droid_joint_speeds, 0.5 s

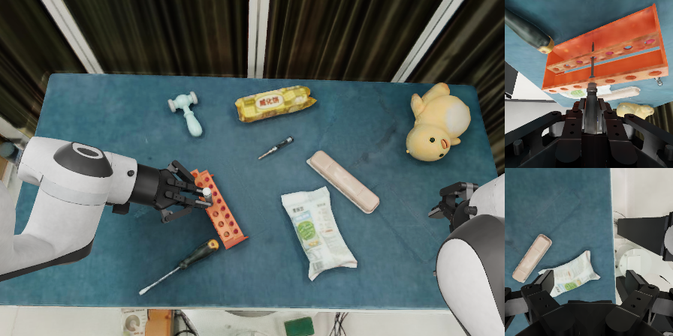R joints 0 -40 0 -153 1 113 45, 333 -244 308, -1 1 -100, -100 0 1, 85. L joints 62 14 -51 -146 -60 126 -78, 419 158 125, 5 -83 -56, 100 6 0, 15. Camera 191 56 886, 38 0 -93, 10 -99 4

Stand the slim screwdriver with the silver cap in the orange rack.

[0.00, 0.00, 0.00, 0.00, 0.00, 0.00, 0.00, 0.00, -0.03, 0.08, 0.03, 0.01, 0.02, 0.06, 0.02, 1.00]
